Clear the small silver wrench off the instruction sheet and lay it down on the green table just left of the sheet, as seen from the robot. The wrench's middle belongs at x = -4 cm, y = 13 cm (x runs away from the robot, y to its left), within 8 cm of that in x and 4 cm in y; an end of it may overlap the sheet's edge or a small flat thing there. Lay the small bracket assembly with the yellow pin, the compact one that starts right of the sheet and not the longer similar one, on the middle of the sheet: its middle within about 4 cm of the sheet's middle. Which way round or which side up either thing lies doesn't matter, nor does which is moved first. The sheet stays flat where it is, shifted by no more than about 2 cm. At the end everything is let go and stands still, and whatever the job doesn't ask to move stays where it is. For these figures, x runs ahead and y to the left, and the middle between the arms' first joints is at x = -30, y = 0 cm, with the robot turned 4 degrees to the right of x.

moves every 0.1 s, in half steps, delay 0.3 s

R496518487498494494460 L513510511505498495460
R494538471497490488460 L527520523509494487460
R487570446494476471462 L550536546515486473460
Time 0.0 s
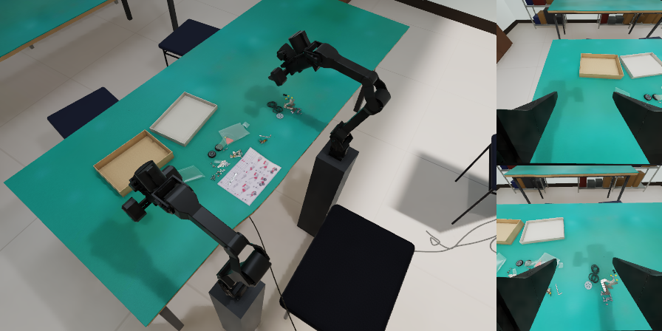C555 R533719522441567545560498580087 L423718381440564548563500578087

R482592430490464459483 L564546559521476463476
R483602424487454448500 L577558567521466450500
R484600428486452444500 L583562572522458444500
R486596429486450444500 L580558571515452444500
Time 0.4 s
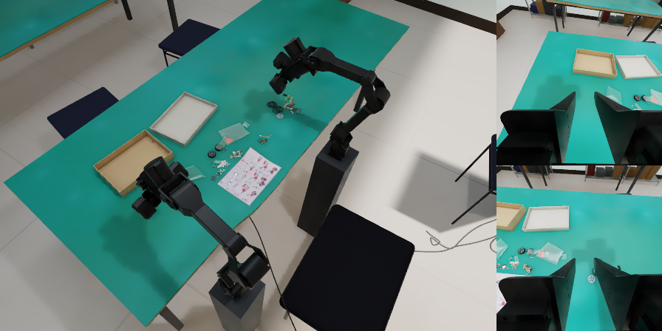C555 R531731512447578533545493589033 L432724389447569549554483582027

R487596431486448444500 L577554566511450445500
R485598432487450446500 L571552561506448448500
R485602433490454449500 L571552559502446449500
R487592448491464461500 L569552559499446452500
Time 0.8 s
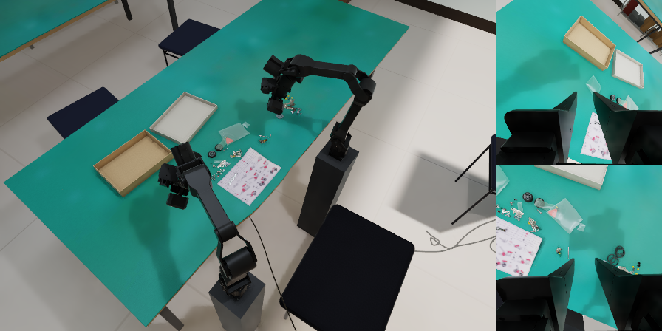C555 R528753496478597508504493600031 L450738404462584539508461592025

R490580459494474471500 L569552559496444455500
R493558475496488487500 L571554561490444459500
R495542483499496496500 L573558558487442460500
R496520493 L576564564483442463500
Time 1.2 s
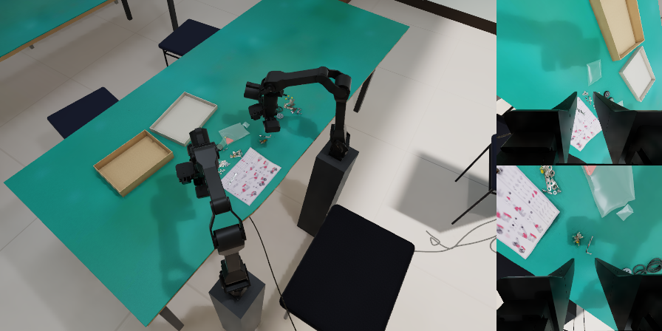C555 R526769486501600499481501598031 L462747415475593527467465588025

R499508498 L579568567480442466500
L574568564480450474500
L571566559481458478500
L555558549488472487500
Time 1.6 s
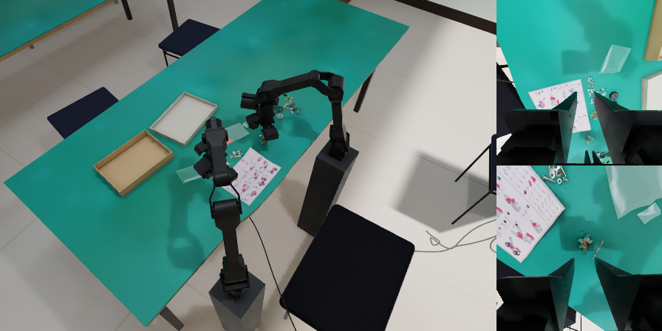C555 R526774484503600499479502598031 L479762429493600506425491565025

L544550537491482492500
L532538524497492497500
L519526517
L510512507
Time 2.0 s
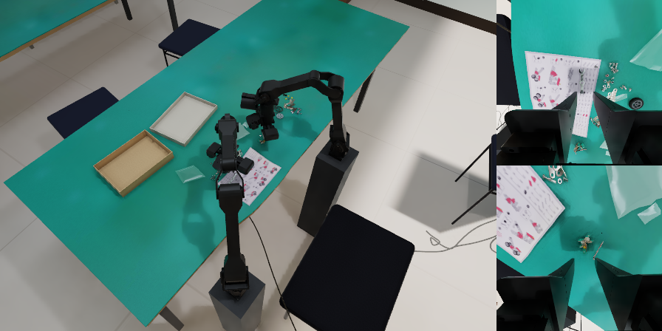C555 R526774484503600499480502598031 L490774437500600497414502551025

L504502505
hold
hold
hold
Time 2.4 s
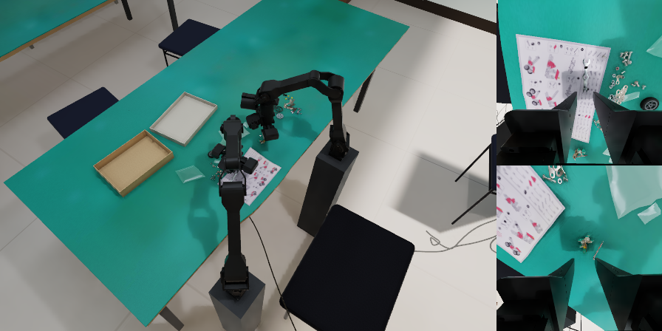C555 R526774484503600499480502598031 L492777439500600497414502550025

hold
R501516504 L501514504
R501532504 L503528510
R502540506 L503532510
R501538504499502498500 L503530510500502500500
R501530502 L502526506
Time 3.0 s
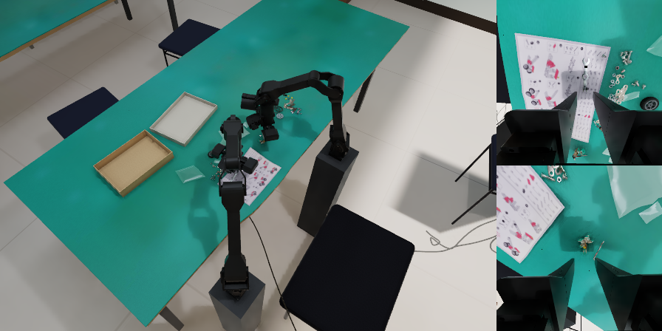C555 R526778484503600499480502598031 L492780440500600497413502550025

R501526502 L501524502
R500520500 L500518500
R500516500 L502514499
R500508500 L502508499
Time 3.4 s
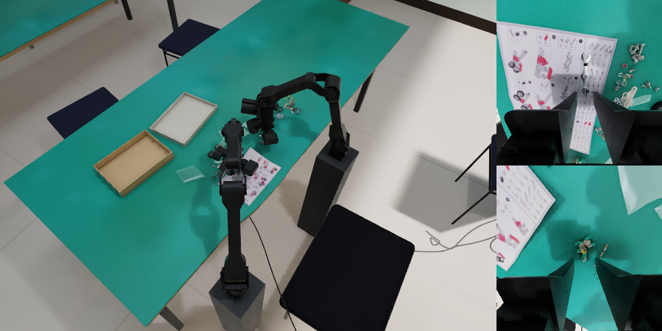C555 R526784485504600499481502598031 L492785441500600497414502550025

R500504500
hold
hold
hold
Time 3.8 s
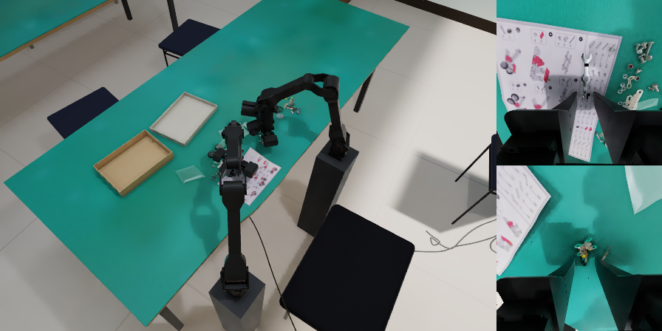C555 R526786485504600498481502598031 L492787441500600497414502550025

R500500500502500499495 L500500500500500500495
R500500500500500500495 L500498500500500500495
R498500501501500502492 L500500500500500500492
R500500500500500500492 L500498500500500500494
R502500499500500500495 L500500500500500500492
R500500500500500500495 L501498502500500500495
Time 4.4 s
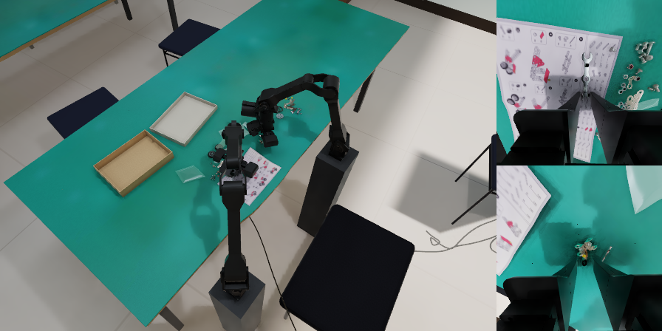C555 R526786485504600499481502598024 L492787441500600497414502550019

R500500500500500500493 L500500500500500500495
R499500498500500500495 L500500500500500500495
R500500500500500500496 L498502501500500500495
L500500500500500500495
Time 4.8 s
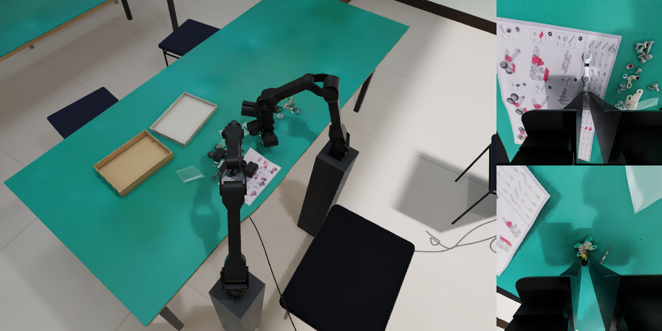C555 R526786485504600499481502598004 L492786441500600497414502550006

L500500500500500500506
hold
hold
R500474500500500500506 L499480498
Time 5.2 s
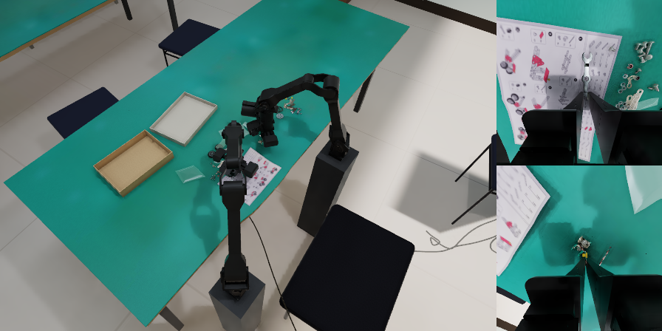C555 R526786485504600499481502598000 L492786441500600497414502551006

R499448498 L498460494
R494446487 L494458487
R490460474 L492468477
R493480481 L491486484
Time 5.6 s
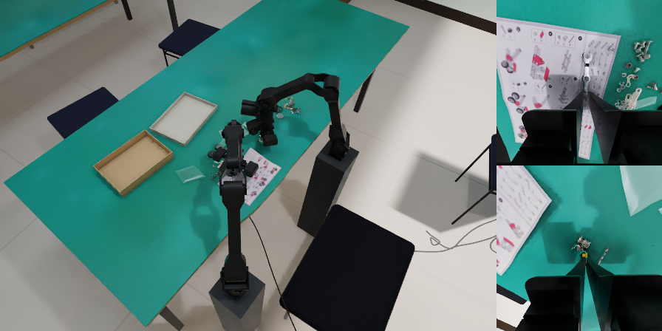C555 R526780484504600499481502598000 L492782440500600496414502551006

R498492494 L496496495
hold
hold
hold
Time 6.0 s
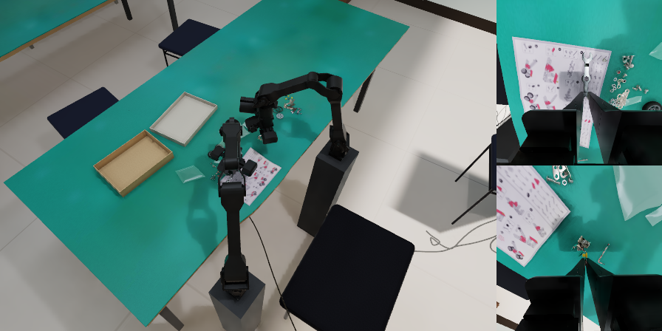C555 R525776481504600499481502598000 L491779438500600497414502550006

hold
L490502480
L479500464
R492500479 L463502436
R486500458 L454500419
R476502422 L456504417
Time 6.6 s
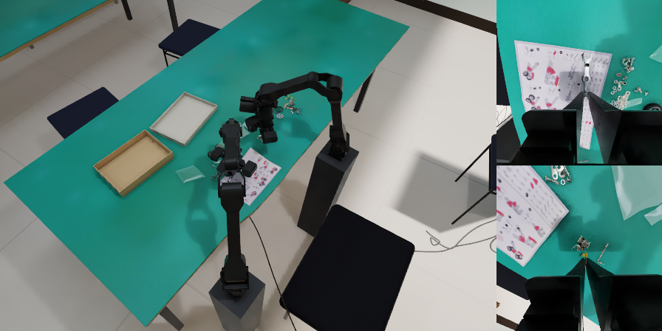C555 R525776482504600499481502598000 L489779434500600496414502551006

R467500399501500502500 L457504423
R464500388 L466512437502502499500
R465500391 L470520446
R468502403 L481530464
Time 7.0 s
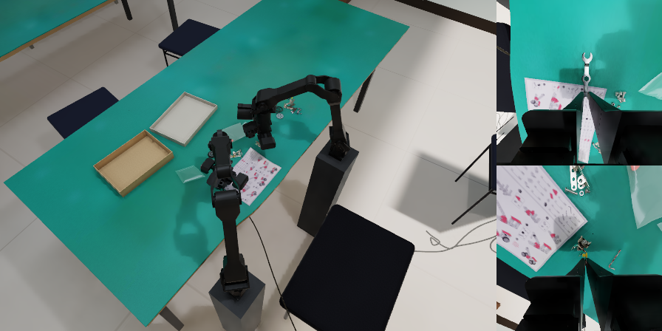C555 R520776465503600500480501598000 L479779417501600497414502551006

R472504410 L490534480
R477516427 L498528494
R481526441 L499520498
R488534464 L499512498
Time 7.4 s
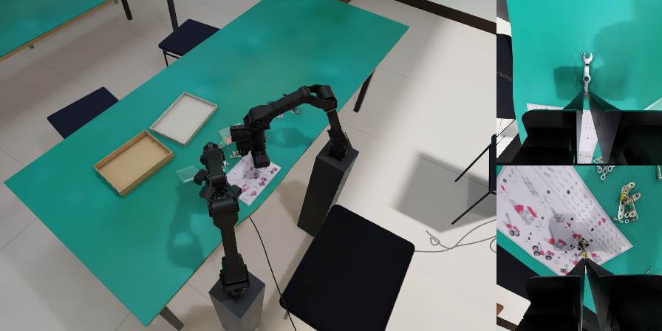C555 R514777446503600500480500598000 L476784411501600498414502551006

R493538481 L499506498
R498532494
R499526498
R498512501
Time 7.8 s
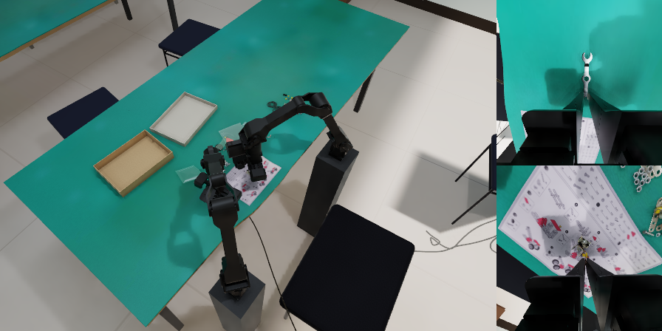C555 R511783440503600501480500598000 L476786410501600498414502551006

R500506500
hold
hold
R502502501502500499524 L500498500500500500518
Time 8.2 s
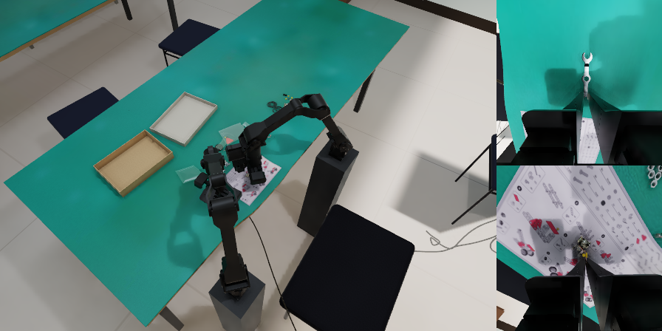C555 R511786439503600501480500598000 L476786410501600498414502551006

R502502501502500499524 L499500502500500500518
R500502500500500500515 L501500502500500500512
hold
hold
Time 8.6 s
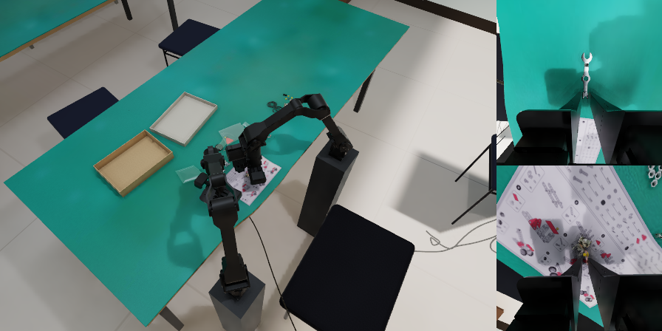C555 R512786439503600501480499598026 L476786410501600498414502551025

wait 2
R500474500 L500476500
R500450500 L500450500
R518422505 L505422482
R536410511500502500500 L507412460
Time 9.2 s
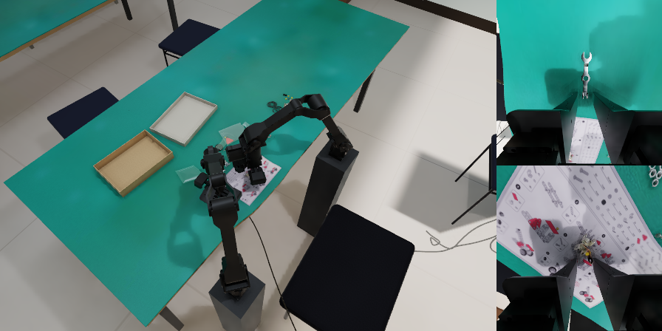C555 R511785439503600501480499598024 L476785411501600498414502551022

R541430511 L510432456
R536456511 L509456458
R520482505 L504482478
R507494502 L502496493
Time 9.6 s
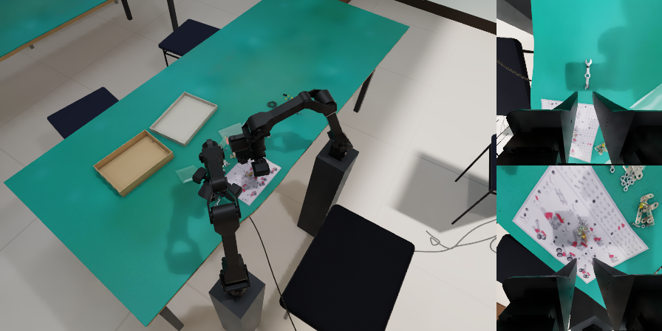C555 R517769441504600501481499598024 L477770405501600497414502551022

L500502500
hold
hold
hold
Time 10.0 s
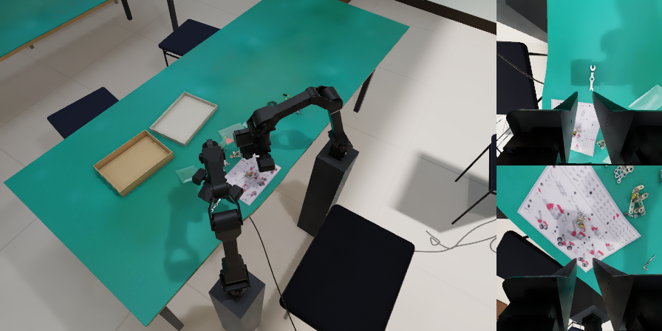C555 R519767442504600501481499598024 L477767402501600498414502551022

hold
hold
hold
hold
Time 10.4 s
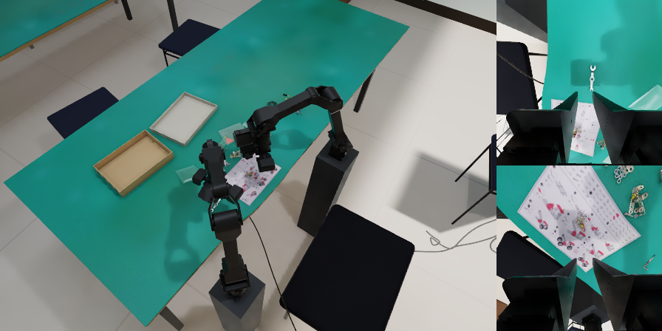C555 R519767442503600501481499598024 L478767402501600498414502551022

hold
hold
hold
hold
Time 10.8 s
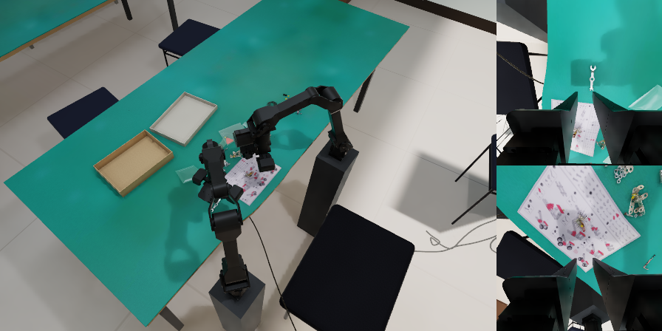C555 R519767442503600501481499598024 L478767402501600498414502551022

hold
hold
hold
hold
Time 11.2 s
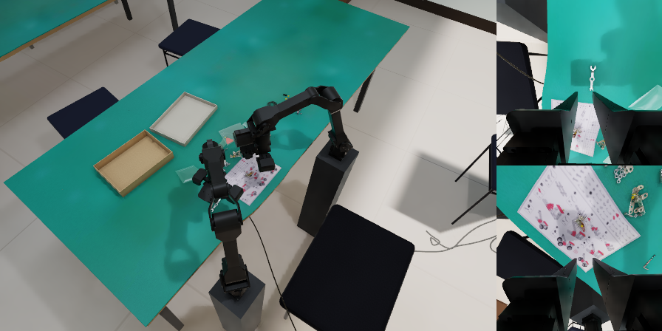C555 R519767442503600501481499598024 L478767402501600498414502551022

done
